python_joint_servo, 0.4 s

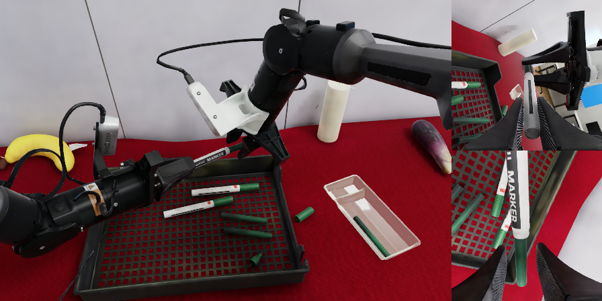R joints 27 123 -103 6 55 -95, 431 -39 158, 23 29 -93, 81 47 35, 27. L joints -15 114 -41 47 -64 -80, 375 53 172, 53 -83 -15, -28 -35 89, 13. Camera -16 6 570, 73 -4 -69, -8 -100 -3
right.servo_j([0.475, 2.140, -1.791, 0.111, 0.964, -1.656])
right.gripper.move(0.027)
left.servo_j([-0.258, 1.986, -0.722, 0.824, -1.110, -1.401])
left.gripper.move(0.013)

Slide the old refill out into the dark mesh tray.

right.servo_j([0.488, 2.137, -1.800, 0.102, 0.974, -1.650])
right.gripper.move(0.000)
left.gripper.move(0.000)
